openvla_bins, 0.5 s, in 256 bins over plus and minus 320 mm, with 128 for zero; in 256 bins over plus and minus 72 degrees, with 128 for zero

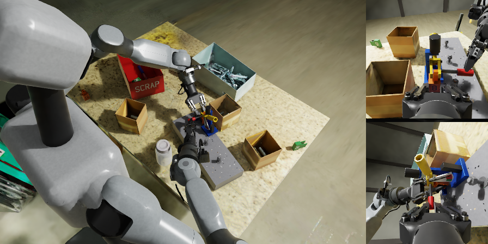R 37 -5 1175, 7 -61 79, 13 79 60, 15. L 94 -13 1236, 40 91 7, -87 40 -30, 27. Camera 1045, 0 -61 -79

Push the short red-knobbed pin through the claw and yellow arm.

128 128 128 128 128 128 0 128 128 128 128 128 128 0
